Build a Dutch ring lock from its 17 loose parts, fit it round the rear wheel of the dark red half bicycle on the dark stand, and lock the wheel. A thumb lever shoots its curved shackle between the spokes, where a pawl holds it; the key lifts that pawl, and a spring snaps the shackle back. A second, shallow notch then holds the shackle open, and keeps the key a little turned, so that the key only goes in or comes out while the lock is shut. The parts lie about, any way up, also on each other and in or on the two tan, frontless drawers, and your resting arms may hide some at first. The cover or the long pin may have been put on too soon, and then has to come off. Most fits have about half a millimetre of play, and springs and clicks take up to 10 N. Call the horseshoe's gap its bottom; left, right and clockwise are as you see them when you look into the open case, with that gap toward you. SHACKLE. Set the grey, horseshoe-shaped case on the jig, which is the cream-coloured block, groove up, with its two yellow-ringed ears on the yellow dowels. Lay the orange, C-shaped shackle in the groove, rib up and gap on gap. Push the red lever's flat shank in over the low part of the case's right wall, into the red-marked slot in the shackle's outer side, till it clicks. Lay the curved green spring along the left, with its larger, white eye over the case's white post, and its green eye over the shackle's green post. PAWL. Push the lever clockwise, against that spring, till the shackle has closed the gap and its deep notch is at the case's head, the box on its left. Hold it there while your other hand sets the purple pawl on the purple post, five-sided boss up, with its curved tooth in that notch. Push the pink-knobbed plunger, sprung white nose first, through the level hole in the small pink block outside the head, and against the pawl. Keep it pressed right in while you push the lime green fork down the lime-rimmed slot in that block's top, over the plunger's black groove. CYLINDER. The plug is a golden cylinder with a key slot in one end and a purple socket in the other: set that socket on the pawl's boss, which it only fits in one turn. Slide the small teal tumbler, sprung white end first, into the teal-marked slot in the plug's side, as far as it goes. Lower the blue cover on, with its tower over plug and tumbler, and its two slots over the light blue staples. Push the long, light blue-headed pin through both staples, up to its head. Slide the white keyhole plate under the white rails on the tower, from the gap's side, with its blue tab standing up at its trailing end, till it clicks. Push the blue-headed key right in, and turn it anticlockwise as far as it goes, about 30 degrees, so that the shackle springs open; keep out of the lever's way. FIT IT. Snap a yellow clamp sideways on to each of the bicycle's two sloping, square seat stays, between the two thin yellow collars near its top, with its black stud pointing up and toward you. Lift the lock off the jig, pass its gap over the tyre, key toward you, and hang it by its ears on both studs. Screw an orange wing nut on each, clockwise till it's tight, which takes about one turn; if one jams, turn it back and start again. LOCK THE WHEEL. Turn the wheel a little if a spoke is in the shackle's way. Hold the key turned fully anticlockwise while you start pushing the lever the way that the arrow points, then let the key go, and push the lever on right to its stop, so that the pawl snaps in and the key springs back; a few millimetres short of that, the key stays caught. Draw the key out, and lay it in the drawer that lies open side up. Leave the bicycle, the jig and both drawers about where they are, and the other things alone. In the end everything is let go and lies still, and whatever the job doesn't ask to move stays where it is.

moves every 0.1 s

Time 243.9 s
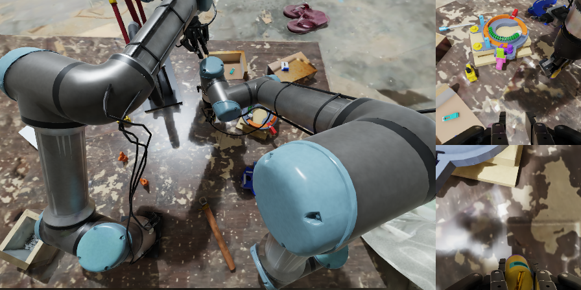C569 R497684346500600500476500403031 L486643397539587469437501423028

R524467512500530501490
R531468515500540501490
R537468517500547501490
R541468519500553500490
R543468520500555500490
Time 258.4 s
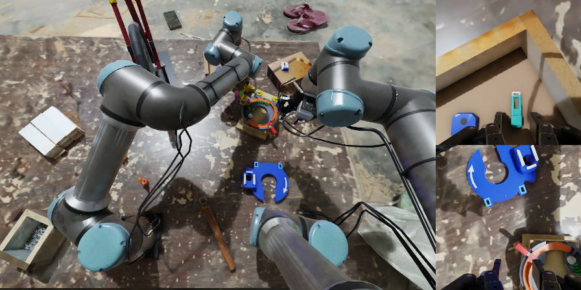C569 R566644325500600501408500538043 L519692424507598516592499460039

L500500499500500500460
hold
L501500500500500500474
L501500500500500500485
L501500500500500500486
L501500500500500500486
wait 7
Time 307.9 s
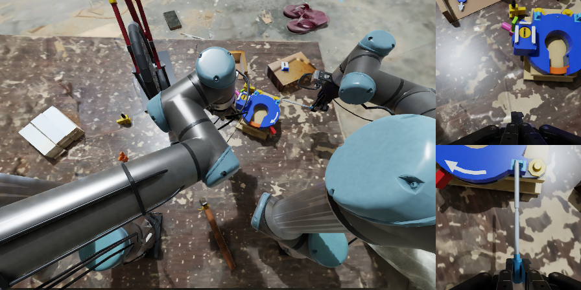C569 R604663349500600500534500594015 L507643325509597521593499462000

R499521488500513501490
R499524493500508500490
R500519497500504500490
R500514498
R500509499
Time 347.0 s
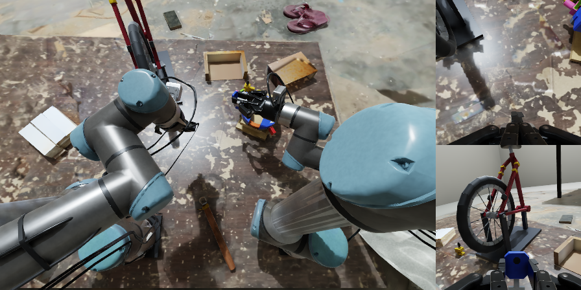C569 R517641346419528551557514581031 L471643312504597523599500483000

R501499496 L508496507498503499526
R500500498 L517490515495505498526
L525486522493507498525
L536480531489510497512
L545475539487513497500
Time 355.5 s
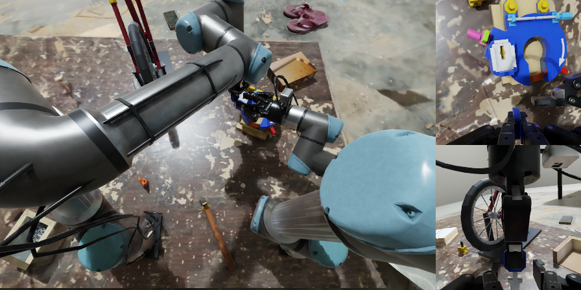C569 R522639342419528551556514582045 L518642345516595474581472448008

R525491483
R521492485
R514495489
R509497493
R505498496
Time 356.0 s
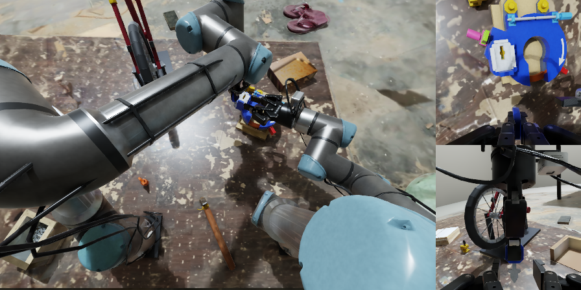C569 R528637339419528551556514582045 L518642345516595474581472448008

R502499498
hold
hold
hold
hold
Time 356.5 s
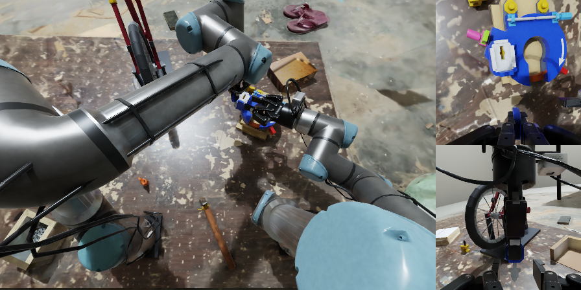C569 R529637338419528551556514582045 L518642345516595474581472448008

R504503501499499498460
R507506502498499495460
R515512504495497488460 L503500504502499501491
R522518506493496482490 L506500509504498503491
R532526509489494474470 L514500519508495505491
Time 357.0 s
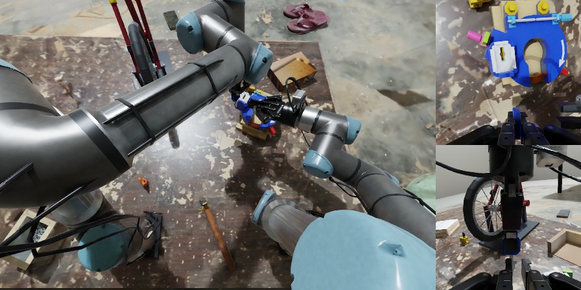C569 R532640339420536549556512582010 L518642346516596475581473448008

R540533510486492468484 L520501528512493507491
R549540512484490461495 L527501538516491509491
R556544513482489456495 L531501544519490510491
R558545513481488455500 L530504543519490510491
R559544513481489455500 L528507539517491509491
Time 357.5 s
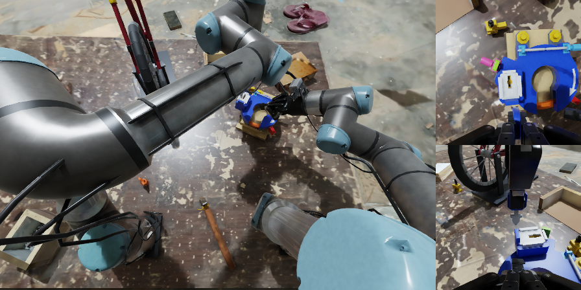C569 R546652343438571533550505586000 L526643356508599492587489453008

R553539512483490460500 L521512529513493507491
R547534511486491465500 L515517521509495505491
R536526509489494473500 L509520513506497503491
R527519507492495479500 L505522507503498502491
R518512505495497486500 L502518503
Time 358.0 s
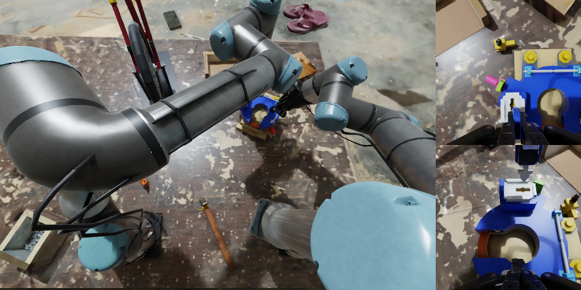C569 R558662345464592517543500590000 L530647363503600502590498456008

R511507504497499492500 L500514501
R506503503498500496500 L500509500
R503501502 L500506500
R501501502 L499504500
L499503500
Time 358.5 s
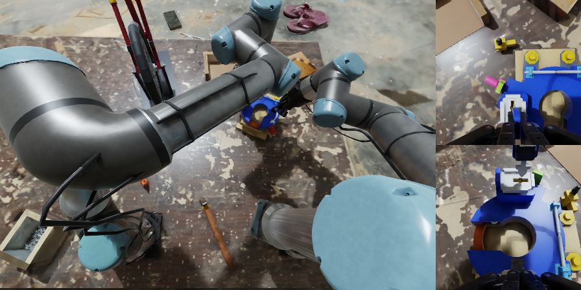C569 R560663346468594515543500591000 L530650363503600502590498457008

L499502500
hold
hold
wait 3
R500502500 L500501500
R500505500
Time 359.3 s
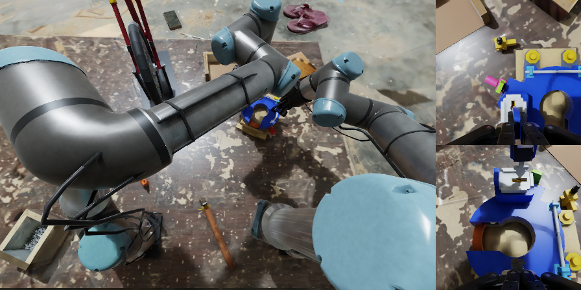C569 R560663347469594515543500590000 L530650363502600502590499457008

R500507500 L500502500
R500509499 L500503500
R500510499 L500503500
R500510499 L500503500
R500509499 L500503500
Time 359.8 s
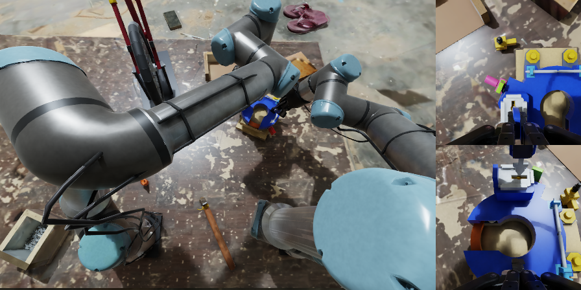C569 R560665347469594515543500590000 L530651363502600502590499457008

R500508499 L500503500
R500507499 L500503500
R500507499 L500502500
R500505499
R500505499 L500502500
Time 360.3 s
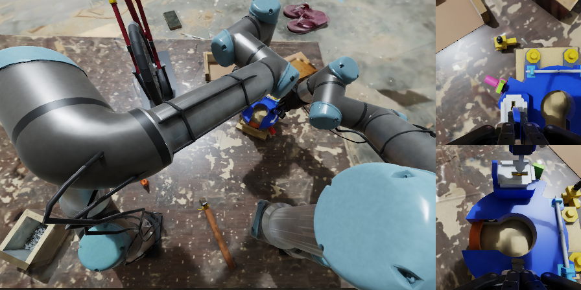C569 R560667347469594515543500590000 L530652363502600502590499457008

R500505499 L500502500
R500505499 L500503500
R500505499 L500503500
R500505499 L500503500
R500505499 L501503500
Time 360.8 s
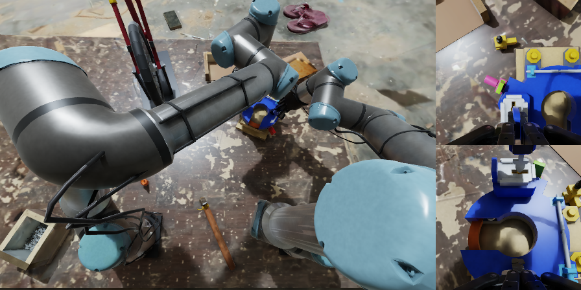C569 R560668347469594515543500590000 L530653363502600502590499457008

R500505499 L501503500
R500504499 L501502500
R500503499 L500502500
R500502499 L500502500
R500502499 L500503500
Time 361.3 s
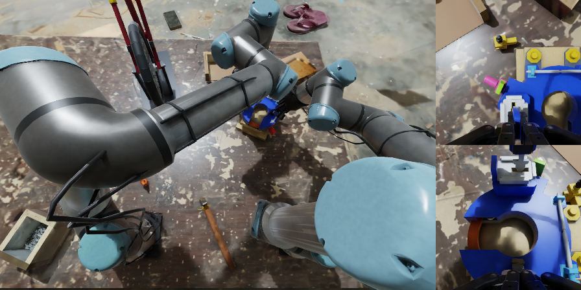C569 R560669347469594515543500590000 L530653363502600502590499457008

L500502500
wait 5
L500502500
L500504500
L500505500
L500506500
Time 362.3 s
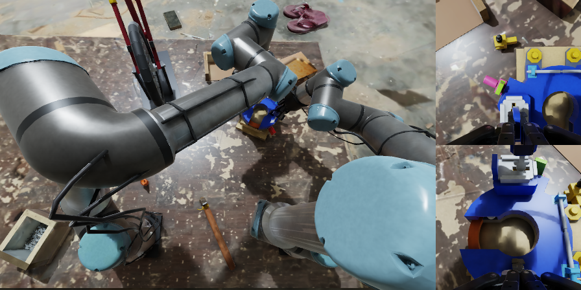C569 R560670346469594515543500590000 L530655363502600502590499457008

L500506500
L500506500
L500506500
L500506500
L500505500
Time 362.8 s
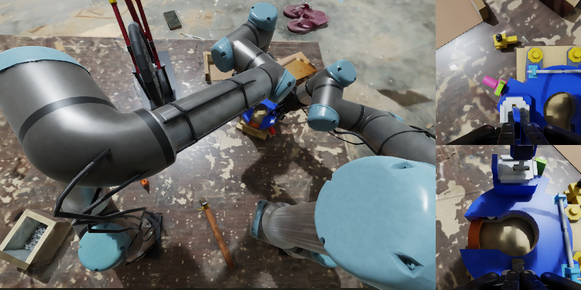C569 R560670346469594515543500590000 L530656363502600502590499457008

L500505499
L500505499
L500505499
L500504500
L500504500
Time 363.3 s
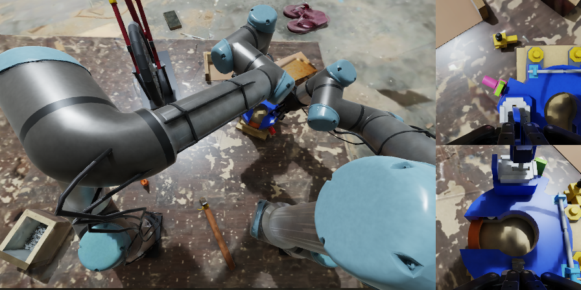C569 R560670346469594515543500590000 L530658363502600502590499457008

L500504500
L500504500
L500504499
L500504499
L500505499
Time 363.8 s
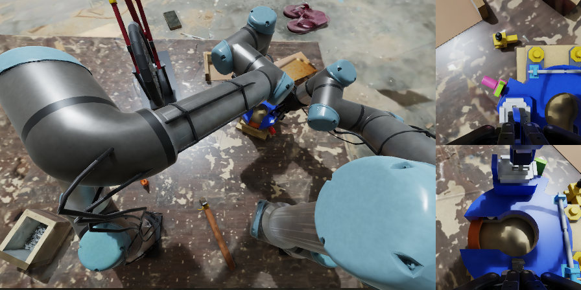C569 R560670346469594515543500590000 L530658363502600502590499457008

L500505499
L500504500
L500503500
L500502500
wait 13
L500501499500496500491
L500500499500491500491
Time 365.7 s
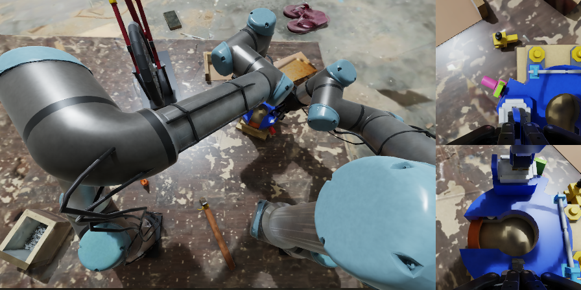C569 R560670346469594515543500590000 L530659363503600502591499458008

L500500500500486500491
L500500499500483500491
L500500499500481500491
L500500499500480500491
L500500499500480500491
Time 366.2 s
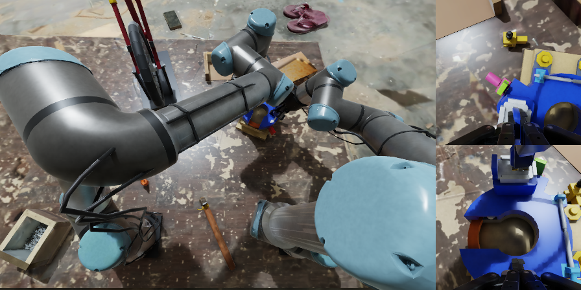C569 R560669346469594515543500590000 L530659363502600503597498474008

L500500499500480500491
L500500499500480500491
L500500499500480500491
L500500499500480500491
L500500499500479500491
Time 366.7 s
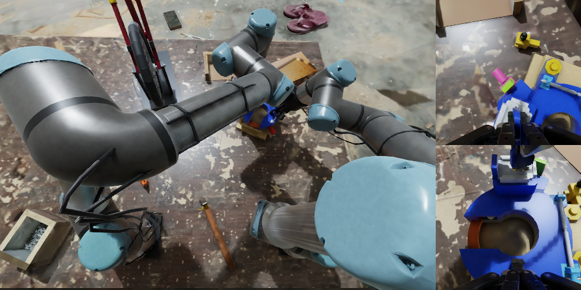C569 R560669346469594515543500590000 L530659363502600503600498495008

L500500499500479500491
L500500499499479500491
L500500499499485500491
L500500499499490500491
L501500499500494500491
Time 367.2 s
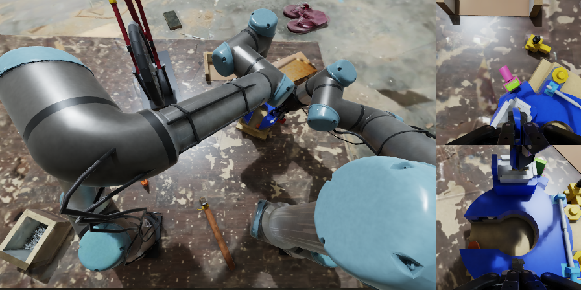C569 R560669346469594515543500590000 L530659363502600503599498513008

L501500499500497500491
hold
hold
L501500500500505500491
L500500500500510500491
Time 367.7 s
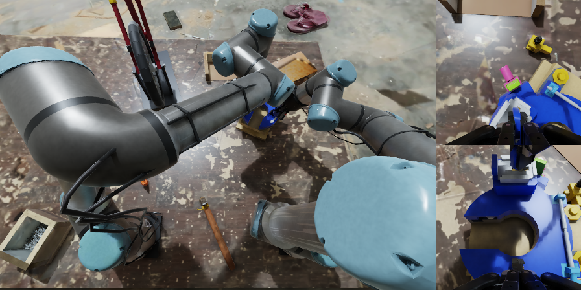C569 R560669346469594515543500590000 L530659363501600503599498514008

L500500500500510500491
L500500500500508500491
L500500500500505500491
hold
hold
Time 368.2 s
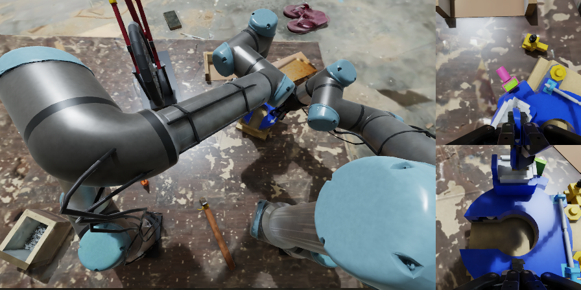C569 R560669346469594515543500590000 L530659363502600503600498507008

hold
L500500500500501500514
L500500500500500500512
L500500500500500500512
L500500500500500500512
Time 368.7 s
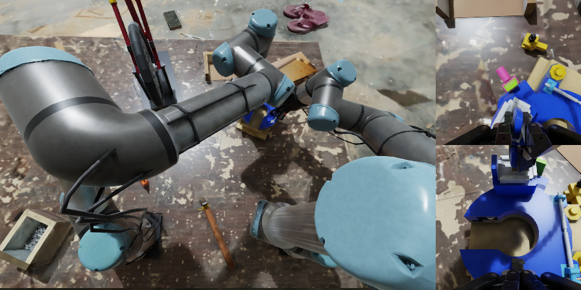C569 R560669346469594515543500590000 L530659363502600503600498506018

hold
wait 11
R500493500
R500487500
R501476500
R502467501
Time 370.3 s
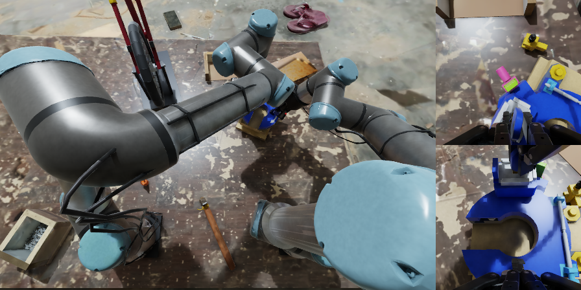C569 R560667346469594514543500590000 L530659363502600503600498506020

R507463501501501499500
R512462501501502499500
R523463501500505499500 L500493499
R533464501500507500500 L500486499
R546463502500511500500 L499473499
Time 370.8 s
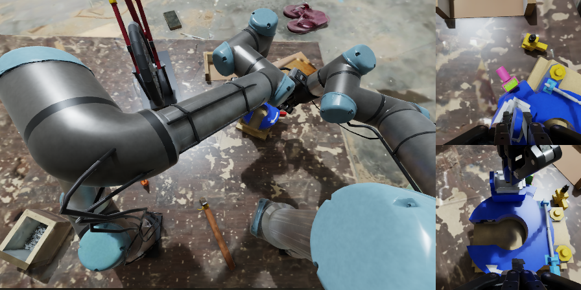C569 R565657347470594516546500589000 L530659363501600503600498506020

R556461502500513500500 L499460498
R558463502500513500500 L500456500500498499509
R556465502501513500500 L501455501499496499509
R546471501501511500500 L503463506498491499509
R537477501501509500500 L504471509498488498509
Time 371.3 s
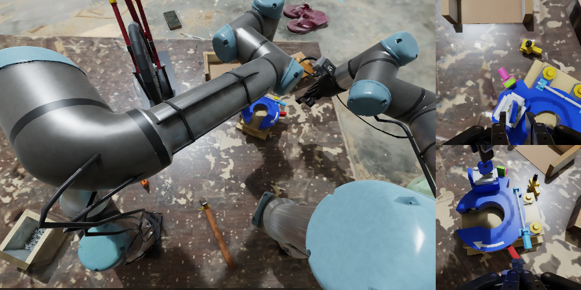C569 R581647347472594519557500582000 L531647363502600502600498509029

R524484501500506500500 L507480517496480497500
R515490501500503500500 L510489523495474496500
R508494501 L514494532493465495500
R504496500 L517497539491458494500
R502497500 L520499544490453493500
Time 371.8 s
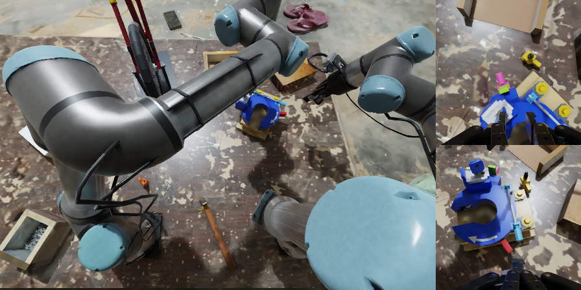C569 R586644348472594520560500580000 L534643371506600498592495538029

R501498500 L521500547489450492500
L519500544490453493500
L518500541490457493500
L514504534492465495500
L512508529493470496500
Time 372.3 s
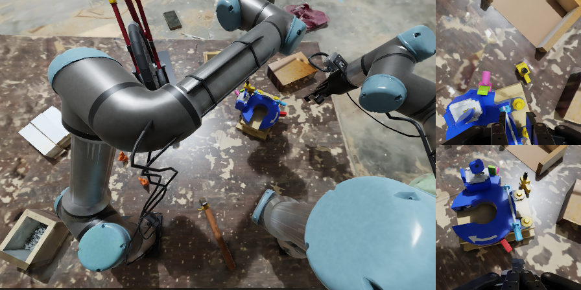C569 R586643348473594521560500580000 L540643384516599494565494576029

L510522525494474496500
L510534524494476496500
L510552523495476496500
L510566523495477496500
L509570520496479497500
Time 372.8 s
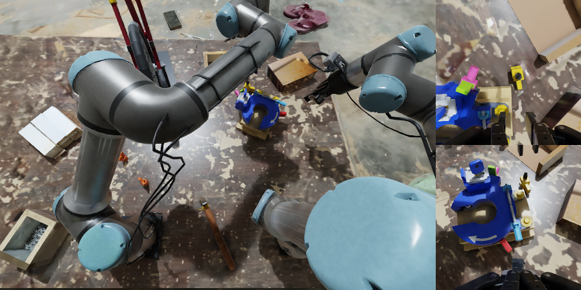C569 R586643348473594521560500580000 L543654391522597493543497590029

L507571517496481497500
L505558513497486498500
L503547510497489499500
L502531506498493499500
L501519504498496500500
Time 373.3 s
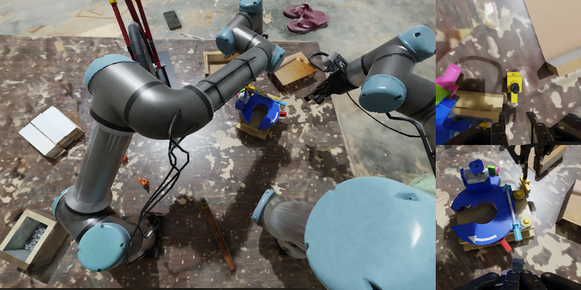C569 R586643348473594521560500580000 L545670395525597494530499596029

L500511502
L499506501
L499503501
hold
hold
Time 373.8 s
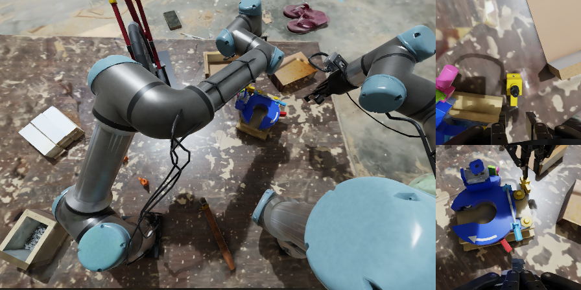C569 R586643348473594521560500580000 L545672395525597493528500596029

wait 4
L501506500
L501512500
L503524500
L503535499
L505539498
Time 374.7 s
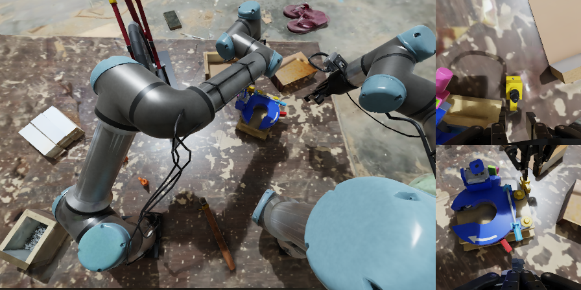C569 R586643348473594521560500580000 L545677396525597493528500596029

L507540497
L507535497
L507529497
L506523498
L505519498
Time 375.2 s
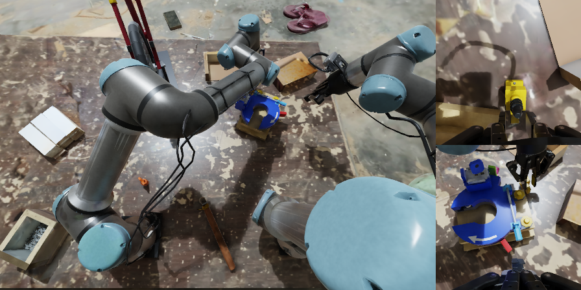C569 R586643348473594521560500580000 L547686395525597493528500596029

L504514498
L503509498
L502506498
L501504499
L501502499
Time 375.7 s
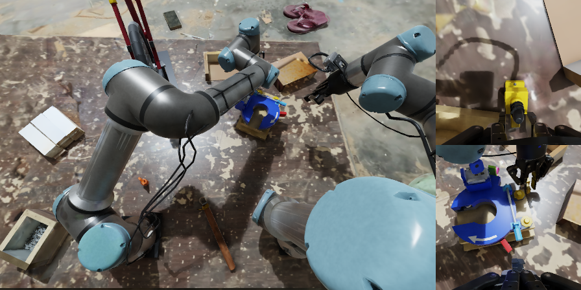C569 R586643348473594521560500580000 L547689395525597493528500596029

hold
hold
hold
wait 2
L500500500500499500470
L500500500500499500470
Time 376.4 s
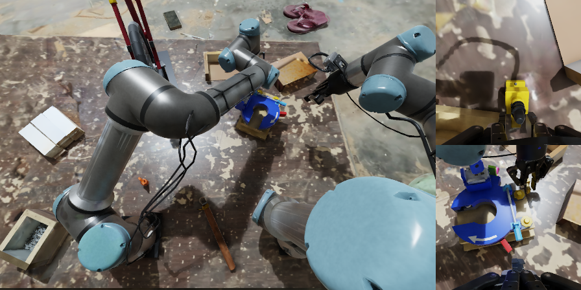C569 R586643348473594521560500580000 L548689395525597493528500596029

L500500500500499500470
hold
L500499500500500500484
L500499500500500500487
L500499500500500500487
L500499500500500500487
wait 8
L500492500
L500486500
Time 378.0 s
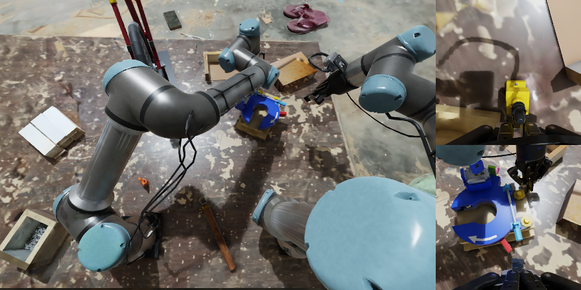C569 R586643348473594521560500580000 L548689395525597493527500596012

L498474501
L497465501501500499490
L491460504503499500490
L484458506504498500490
L471456511507495500490
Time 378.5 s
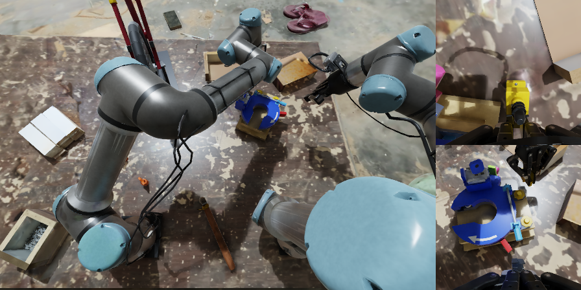C569 R586643348473594521560500580000 L546679395525597495527498596012

L459456514510493500490
L445450519513491500490
L433443524516489500490
L424437527518487500490
L418433529520486500490
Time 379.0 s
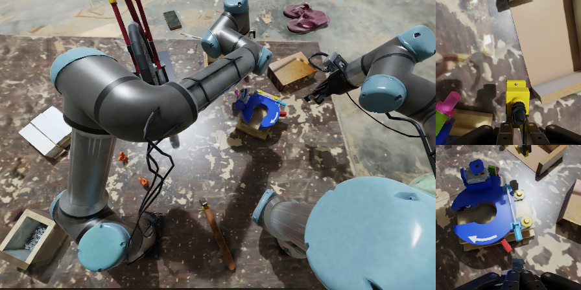C569 R586643348473594521560500580000 L530663401525596511518485597012

L414431530521486500490
L412430530521485500490
L411430530521485500490
L411429530521485500490
L411429530521485500490
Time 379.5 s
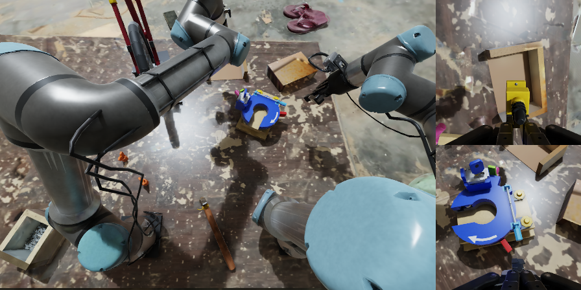C569 R586643348473594521560500580000 L504641410521591535503463593012

L411429530521485500490
L411429530522485500490
L411429530522485500490
L411429530522485500490
L411428530521486500490
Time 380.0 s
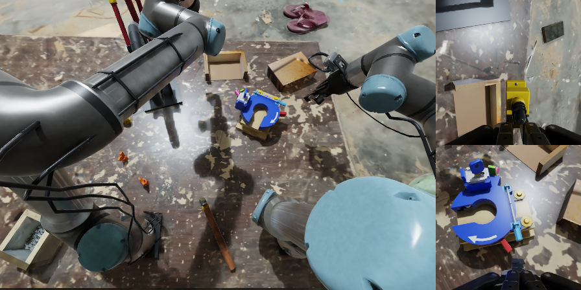C569 R586643348473594521560500580000 L478620419514581558490443582012

L415432529520486500490
L418435527519487500490
L428446524517489500490
L436455521514490500490
L447471517510493500490
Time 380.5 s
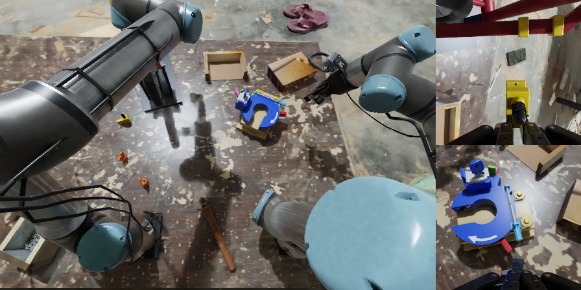C569 R586643348473594521560500580000 L455602427505568573480429568012

L456483514507495500490
L464494512505497500490
L470502510503498500490
L479505507
L487507505
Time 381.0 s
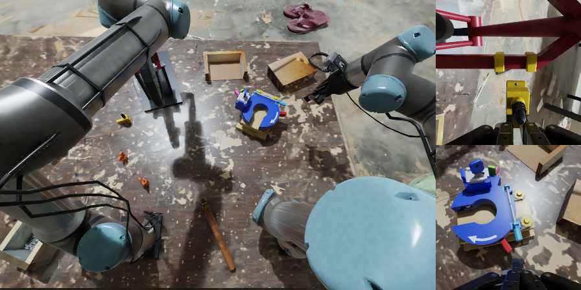C569 R586643348473594521560500580000 L445598430503564577478426563012

L492507503
L496506502
L498505501
L498505501
L499504501
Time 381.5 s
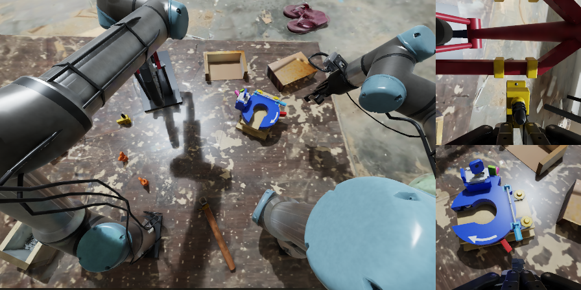C569 R586643348473594521560500580000 L443599430502564577478425563012

L499503501
hold
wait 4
L499499499
L497500498
L496500498
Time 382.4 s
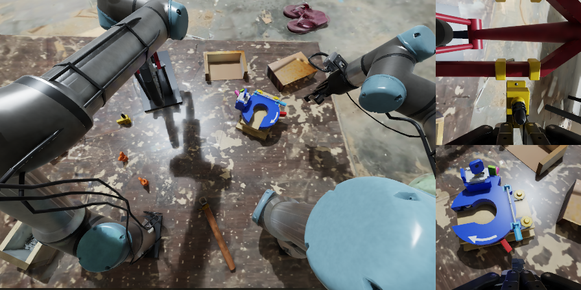C569 R586643348473594521560500580000 L443600430502564576478426563012

L495501497
L495500497
L495499497
L495499498
L495498498
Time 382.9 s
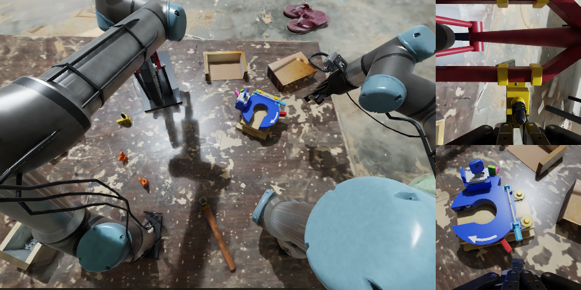C569 R586643348473594521560500580000 L441601430502564576478426563012

L496498498
L496498498
L496498498
L496498498
L496498498
